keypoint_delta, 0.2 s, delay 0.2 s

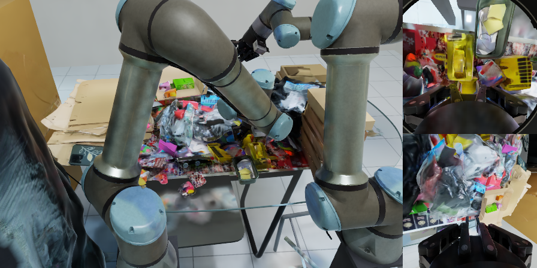R 131 551 1204, -49 83 25, -87 -44 -24, 20. L 175 758 941, -4 98 20, -99 -1 -16, 51. Camera 784, 0 61 80, 100 0 0

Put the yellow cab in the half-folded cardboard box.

R500500500504502501496498499 L500500500540501507460500494
